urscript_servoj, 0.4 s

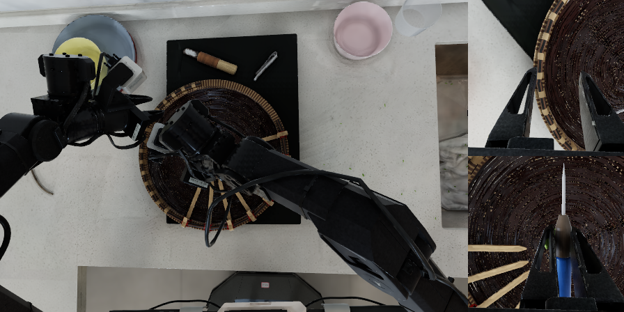R joints 52 135 -118 31 -4 -19, 346 111 99, 17 48 -86, 91 -41 -4, 13. L joints -12 110 -84 21 -16 28, 439 184 115, 30 -43 -85, -69 -71 11, 35. Camera 297 -26 706, 6 9 -99, -6 -99 -10
servoj([0.8991, 2.3510, -2.0585, 0.5482, -0.0755, -0.3333]) # right
rq_move(222) # right
servoj([-0.2110, 1.9158, -1.4580, 0.3699, -0.2878, 0.4857]) # left
rq_move(166) # left

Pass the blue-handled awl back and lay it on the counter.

servoj([0.8224, 2.2412, -1.9287, 0.5005, 0.1562, -0.1877]) # right
rq_move(255) # right
servoj([-0.1490, 1.7768, -1.2449, 0.2845, -0.4598, 0.2478]) # left
rq_move(164) # left
